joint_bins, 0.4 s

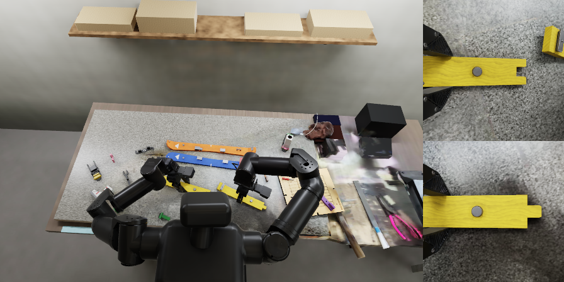R joints 82 -142 -62 -111 82 -64 16, 332 -177 12, -1 0 -100, -92 40 1, 44. L joints -32 47 -50 -114 -18 35 -80, 374 128 18, -8 -33 -94, -97 25 0, 44. Camera -151 -37 1344, 53 2 -85, 5 -100 0

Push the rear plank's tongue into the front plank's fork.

128 133 126 140 70 136 174 0 126 126 130 130 128 136 129 0
